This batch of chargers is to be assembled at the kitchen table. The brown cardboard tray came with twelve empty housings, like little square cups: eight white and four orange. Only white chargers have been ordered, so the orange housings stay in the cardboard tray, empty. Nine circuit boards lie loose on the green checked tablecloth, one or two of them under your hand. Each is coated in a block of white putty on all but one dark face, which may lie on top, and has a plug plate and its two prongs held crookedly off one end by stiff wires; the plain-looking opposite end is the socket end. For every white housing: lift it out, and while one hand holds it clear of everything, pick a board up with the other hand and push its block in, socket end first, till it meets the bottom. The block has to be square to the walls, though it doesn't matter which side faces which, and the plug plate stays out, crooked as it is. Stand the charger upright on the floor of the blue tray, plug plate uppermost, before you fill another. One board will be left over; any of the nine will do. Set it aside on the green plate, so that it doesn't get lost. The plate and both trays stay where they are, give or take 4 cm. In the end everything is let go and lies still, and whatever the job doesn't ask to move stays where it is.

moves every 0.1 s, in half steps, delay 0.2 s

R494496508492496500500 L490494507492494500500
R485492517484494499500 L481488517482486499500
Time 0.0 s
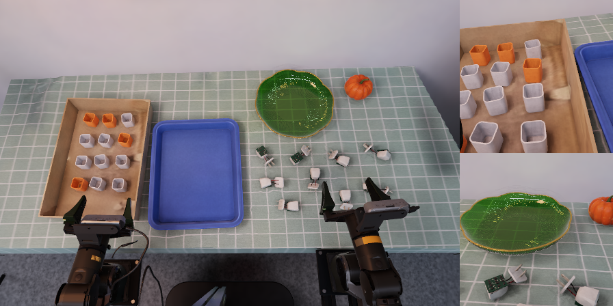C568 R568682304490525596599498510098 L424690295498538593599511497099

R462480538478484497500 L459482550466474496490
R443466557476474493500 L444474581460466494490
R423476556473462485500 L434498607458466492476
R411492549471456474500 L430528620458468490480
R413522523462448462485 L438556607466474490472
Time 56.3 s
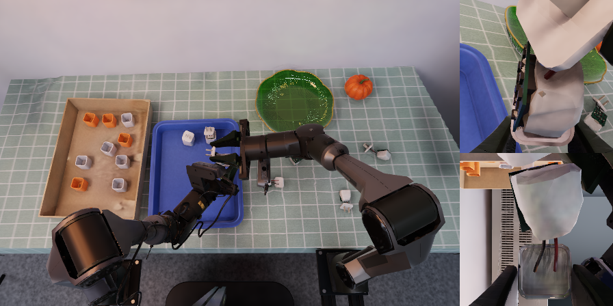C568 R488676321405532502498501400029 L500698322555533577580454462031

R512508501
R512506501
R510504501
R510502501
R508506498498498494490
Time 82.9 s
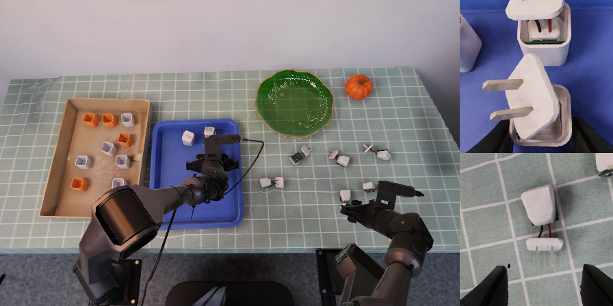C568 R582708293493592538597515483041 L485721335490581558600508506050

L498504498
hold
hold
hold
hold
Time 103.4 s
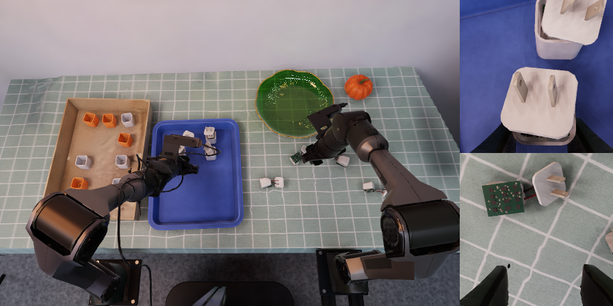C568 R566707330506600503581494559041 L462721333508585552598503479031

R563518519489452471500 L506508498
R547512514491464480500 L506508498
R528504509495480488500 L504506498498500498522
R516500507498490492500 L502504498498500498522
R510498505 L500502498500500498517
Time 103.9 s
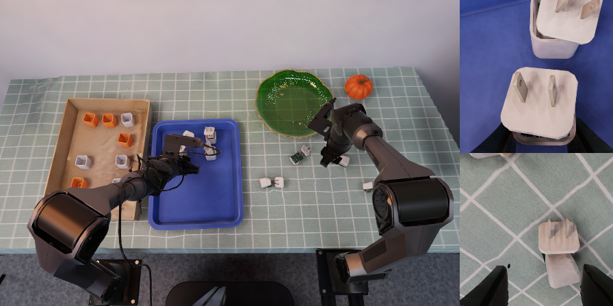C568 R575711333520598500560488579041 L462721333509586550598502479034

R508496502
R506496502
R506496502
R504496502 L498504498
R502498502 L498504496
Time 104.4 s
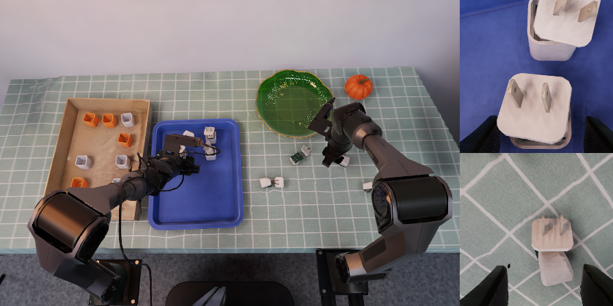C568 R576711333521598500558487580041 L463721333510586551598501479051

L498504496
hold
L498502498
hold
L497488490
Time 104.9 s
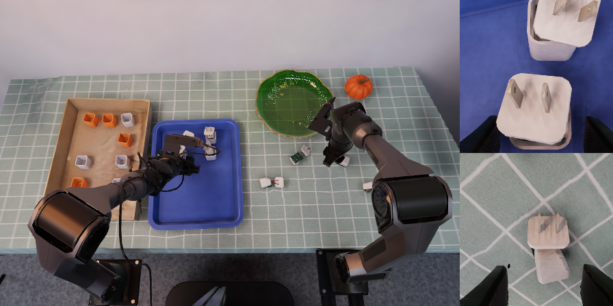C568 R577711334522598501558487580041 L463721333510586551598501479051

L495472480502500500500
L491450474510500499500
L489432473516500497500
L463422478528502503500
L433418480537504512500
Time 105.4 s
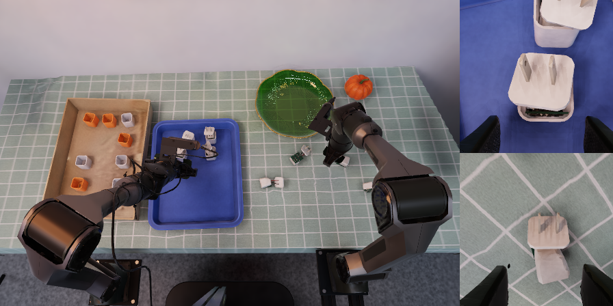C568 R577711334522598501558487580041 L461716329511585552598500479051

L407426487543502516500
L394436492547500518500
L390446498545494514500
L392450502542492508500
L396454505536488502500
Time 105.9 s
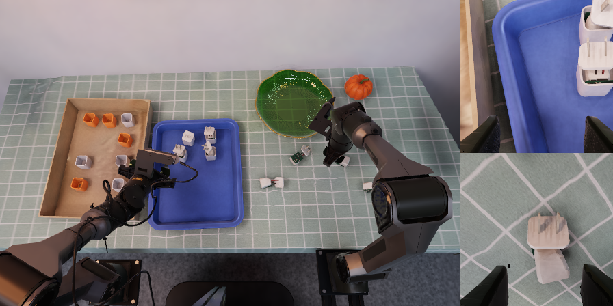C568 R577711334522598501558487580041 L443705324505571570596515478051

L402458505532488500500
L404464503526484495500
L404468503522484491500
L404474503515484487500
L406478503509486484500
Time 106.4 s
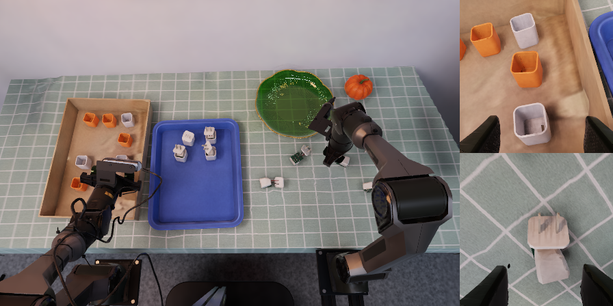C568 R577711334522598501558487580041 L417701322493559580598517496051

L404492503497490484495
L398498507489494481495
L407514507481502483500
L420528504477508485500
L450534505481510489500
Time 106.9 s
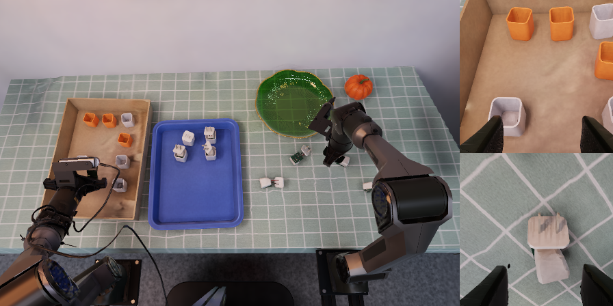C568 R577711334522598501558487580041 L397702321492565575600508504047

L472534507486510491500
L489516509494508494500
L497500510
L499490512
L501488512506502498500
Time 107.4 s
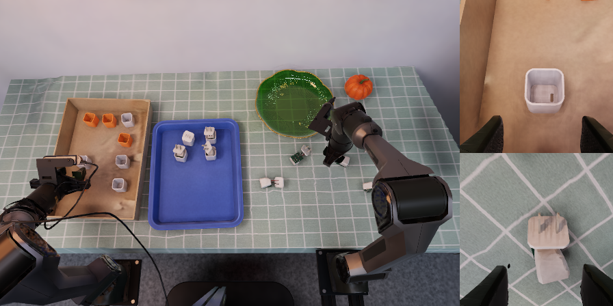C568 R577711334522598501558487580041 L390710320499575566600502499047

L499488514506502498500
L499488514
L499490510
L500494506
L500496504
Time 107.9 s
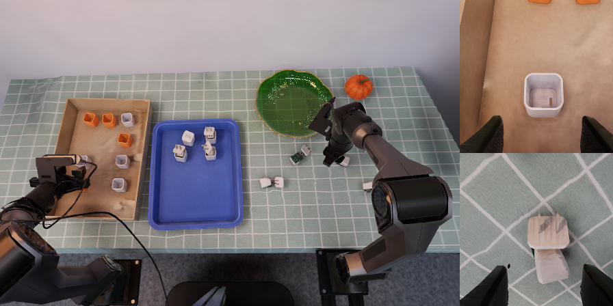C568 R577711334522598501558487580041 L391709321500574568600502498047

hold
hold
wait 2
R493514514 L501518512496498498500
R485528527500502502500 L503538524492498498500
R491546524 L500552530492500500500
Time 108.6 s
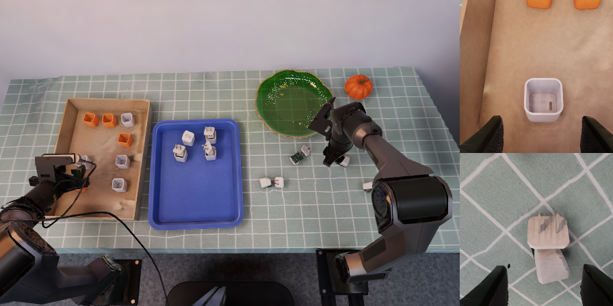C568 R577711334522598500558487580041 L390709322501573568600501498047

R497554516 L497560528494500502500
R503552510 L495552522
R508548504 L497542518
R508534498 L499524510
R506520498 L500512504
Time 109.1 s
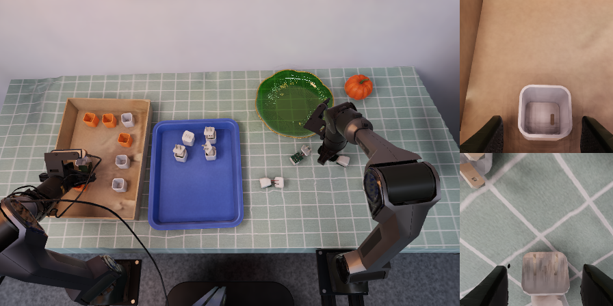C568 R575719337521598500559487580041 L390719327502575566600498500047

R504512498 L502504502
R504510496 L502502500
R504510496 L504502500
R504508496 L504504500
R502506498
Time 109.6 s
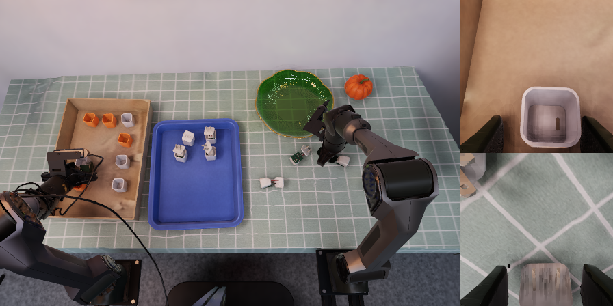C568 R576721337521598500559487580041 L390721328501575566600499500047

R502504498
L500502498498500500460
L498502498498500500460
L498502498498500500469
L500502498498500500470
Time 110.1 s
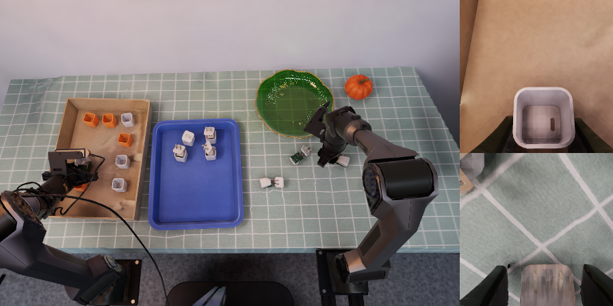C568 R576722337521598500559487580041 L390721328501575566600499499031

L500500498498500500470
hold
hold
hold
hold
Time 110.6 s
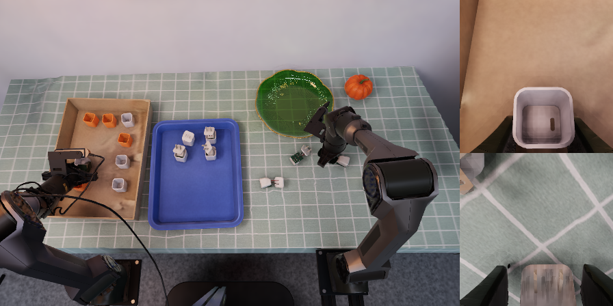C568 R576722337521598500559487580041 L390721328501576565600499498031

hold
R500500500500500500460 L500480500
R500500500500500500460 L500460500
R500500500500500500471 L518438497508504500490
R500500500500500500471 L538420498514512501490
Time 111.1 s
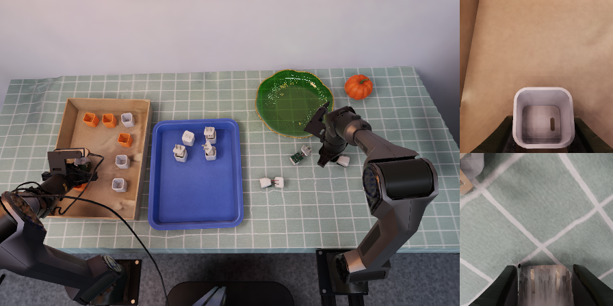C568 R576722337521598500559487580029 L391718327501577564600498500031

R500500500500500500471 L583424492518524499490
L625434484520536495490
R498480500 L655448478520548493490
R498460500 L665456477520554493490
R472434493501500512490 L666466475520558491490
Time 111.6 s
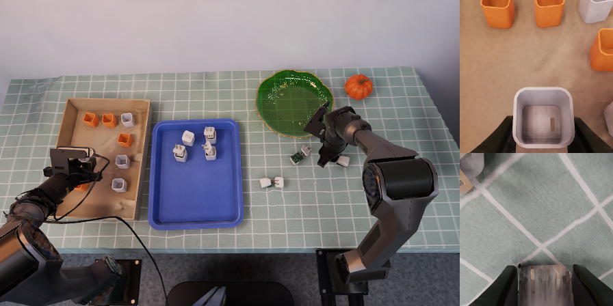C568 R576722337521598500559487580029 L406706326512570571599500484031

R445412487505500524490 L666472475520562491490
R409404477508498542490 L662476474518566491490
R387402470507494552490 L660476474519566489490
R376406465507490560490 L658478474519566487490
R370412463507488562490 L656480472517566485490
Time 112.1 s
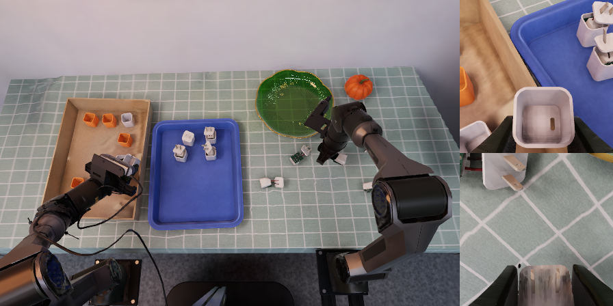C568 R566707334504600504561495579029 L439701321545561565583498444031

R366416461509486565490 L654486470515566483490
R366420457507484566490 L654488472513566483490
R364422455507480566490 L651484478517564481490
R364422455507478566490 L651484480519562481490
R362422455507478566490 L635484481519556481490
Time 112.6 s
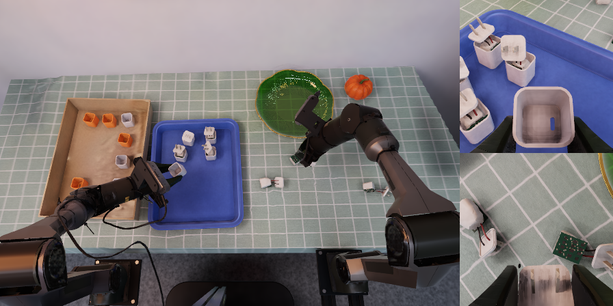C568 R539691327457590508551517584029 L473700314578551536543498410031

R362422453504478568490 L621486482519548481490
R360424453502476568490 L593486487515534483490
R360426453503476566490 L571486492513524485490
R366434455503478562490 L540486498509514488490
R372444457501480558490 L520486501507506490490
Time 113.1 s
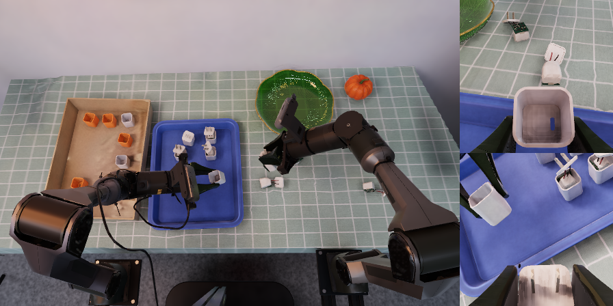C568 R514679319425566503530531590029 L493700311589543517517503402031

R394466466500484544490 L510488503504502492490
R409484473500488532490 L508488502504502492490
R435504485499494520490 L506488502502502492490
R452516494501498512490 L506488502502502492490
R472510499502500506490 L504490502502500494490
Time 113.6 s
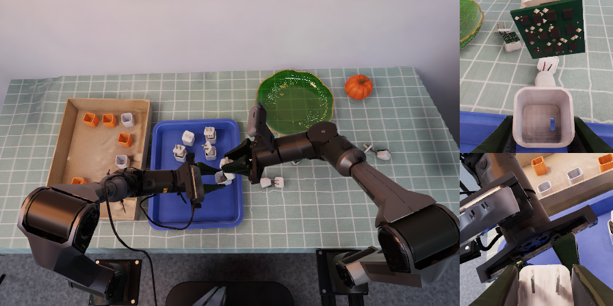C568 R494675312410544493512538592029 L495700311590541515515504401031

R484500499 L502494502
R490492497
R492490498
R494490498
R494492498
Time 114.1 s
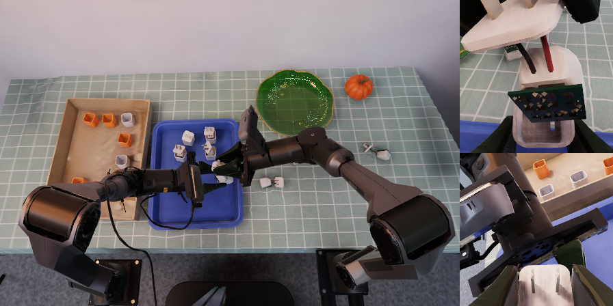C568 R491678313410543494512538592029 L496699312591538516515505401031

R496494498
R498496496
R498498498
hold
hold
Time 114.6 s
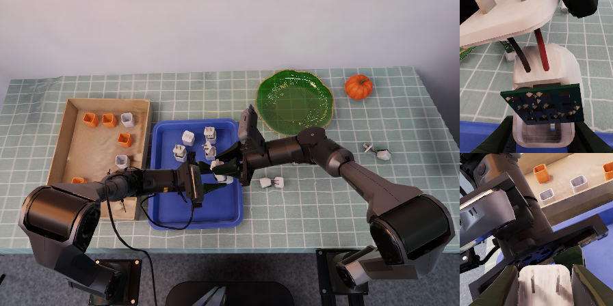C568 R490677313409542494511537592029 L496699312591538516515505401031

R498502500498500506490
R496506502497500510490
R496506502495500512490
R496506500495500510490
R502506502498500506490
R508508504
R510510507
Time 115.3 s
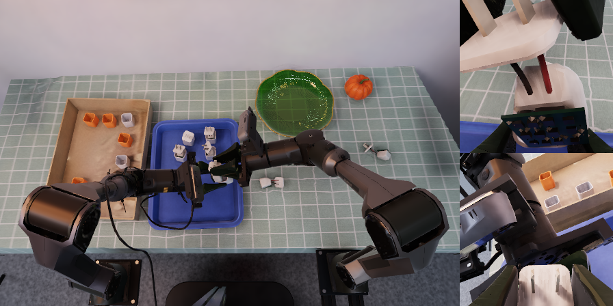C568 R489678313407536493509540591029 L496699312591538516515505401031

R512510507
R512510507
R510510505
R508508502
R506504500
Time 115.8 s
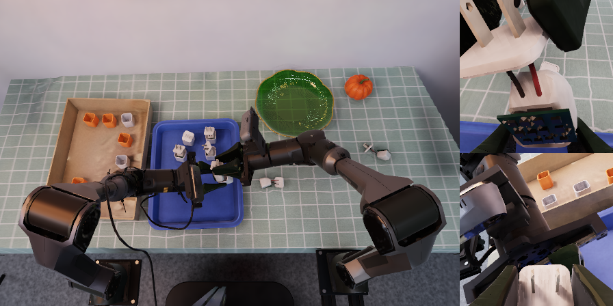C568 R491680314407536493509539591029 L496699312591538516515505401031

R504500500
hold
hold
hold
hold
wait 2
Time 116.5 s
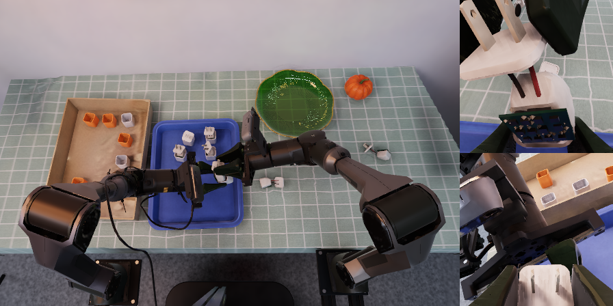C568 R491681314407536493509540591029 L496699311591538516515505401031

hold
R504502504
R506502508502498498490
R506502508506496496490
R504504506510496493490
R500504502515494489490
R498506500519494485490
R496508498523494483490
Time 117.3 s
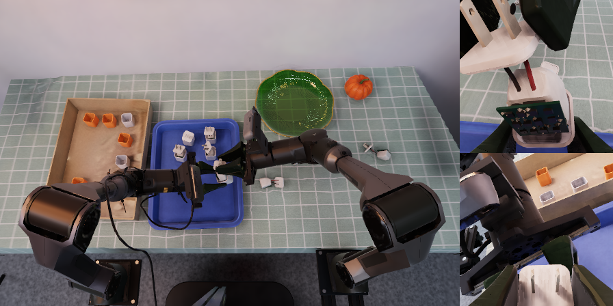C568 R492681314408538492507537592029 L496699311591538516515505401031

R496510496523494481490
R496512496525494481490
R494512496525492481490
R494512496527492481490
R494512496527492479490
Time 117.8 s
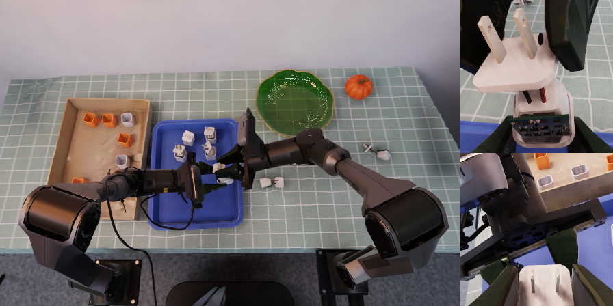C568 R491683312412547493506526596029 L496699311591538515515505401031

R496506500521496485490
R498502502515498491490
R498498506508500496490
R498496506506500498490
R498496506506500498490
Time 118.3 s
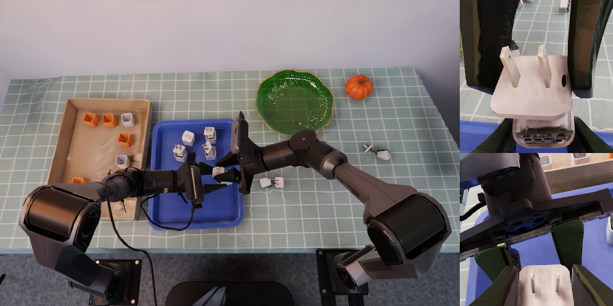C568 R491685311416555494504517598029 L496699311591539515515505401031

R498496506506500498490
R498496506506500498490
R500494506
R500496504
R500496504
R500498504
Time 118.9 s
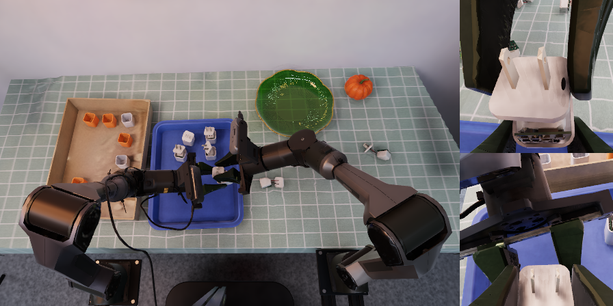C568 R491685311417556495503515599029 L496699311591539515515505401031

hold
R504510502504500498490
R508520500506498494490
R510526503506498494490
R514532503
R514530503
R512526503
R510520503
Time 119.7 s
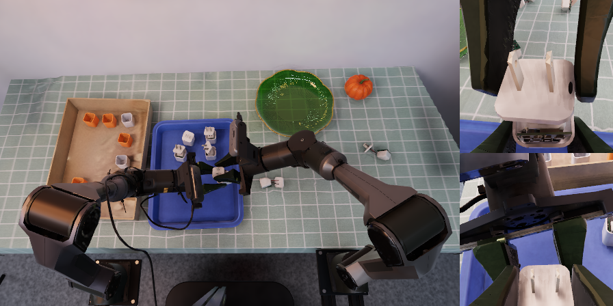C568 R491687311418557495501510600029 L495699311591539516515505401031

R508520502
R508518502
R508518502
R506514502496502500514
R504510500498502500512
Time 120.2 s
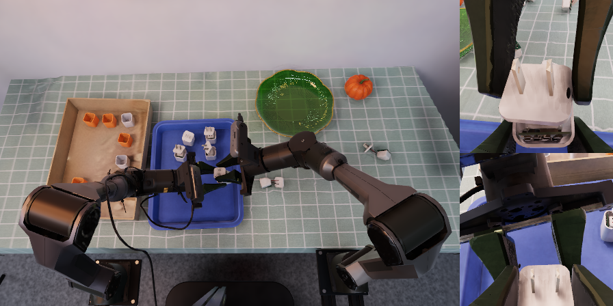C568 R492688312418557496502510599029 L495699312591539516515505401031

R502504498498500500510
R500502496
hold
hold
hold
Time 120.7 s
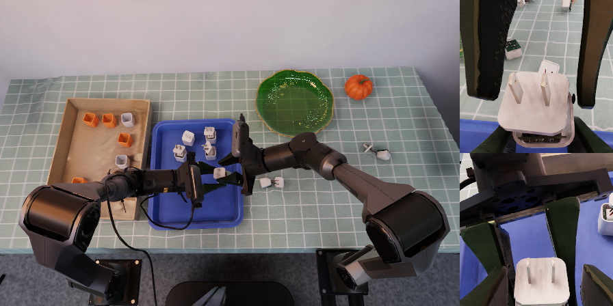C568 R493689312418558497503511599040 L495699311591539516515505401031

hold
hold
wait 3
R516488499
R534474500
R564472509498504498500 L488494495502492502490
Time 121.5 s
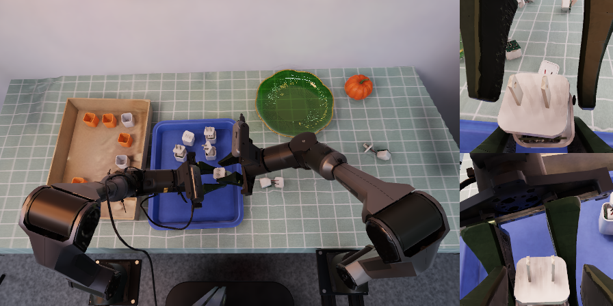C568 R493689312418558496503512599040 L495699311591539516515505401031

R581472514496508496500 L479490489502484504490
R611498530489520489500 L462500500505458514490
R630520541481528485500 L449514517509436526490
R642538551475534481500 L442534537502424534490
R641546553471536480500 L437546549494420538490
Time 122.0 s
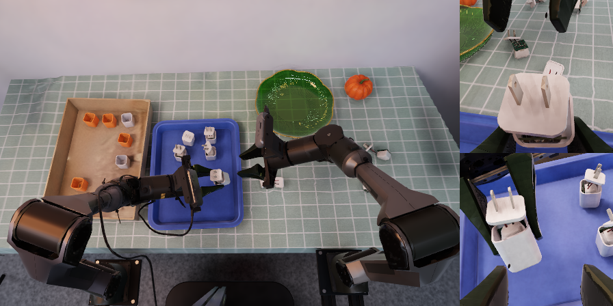C568 R515688319422562501517519597040 L491698311582544537536511407031

R641554557469536480500 L437556553478420535490
R639556563469534482500 L437560549464420530490
R641558565471532482500 L448556543455428520490
R641560565471530484500 L460552538451434509490
R629556561475524485500 L473558523458452502490
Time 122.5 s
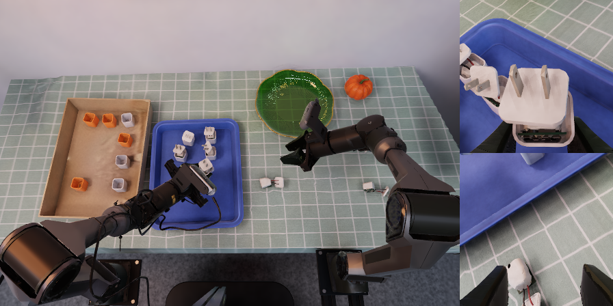C568 R542698330431572505542535584040 L480706321546563562574511434031

R615552554481518487500 L484562509466466500490
R586538541487512489500 L492558500480482501490
R563528529490508491500 L496552498488490501490
R533512516496504494500 L498542498494496502490
R516504509 L502536498
